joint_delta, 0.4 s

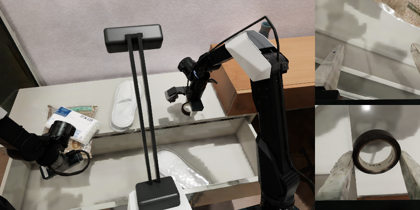R joints 20 100 -79 32 -10 -72, 373 -222 332, 8 7 -99, 100 -3 8, 63. L joints -31 79 -20 -11 26 -41, 220 267 321, 25 8 -96, 33 -95 0, 90. Camera -119 29 987, 63 -14 -77, -22 -97 0

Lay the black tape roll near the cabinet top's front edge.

R283473573440628345482
